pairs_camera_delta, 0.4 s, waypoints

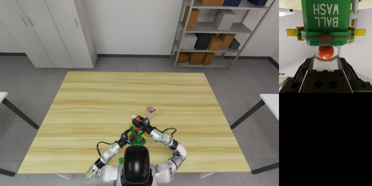R -18 167 878, -71 -54 45, -70 52 -49, 34. L -44 273 941, 70 -53 48, -72 -54 44, 48. Camera 1116, 3 -65 -76

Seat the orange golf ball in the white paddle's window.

R: position x=+1 y=-1 z=+0 rotation rx=+0.2 ry=+0.2 rz=+0.4 grip=-34 | L: position x=-7 y=+5 z=-4 rotation rx=+0.4 ry=+0.4 rz=+0.1 grip=-1
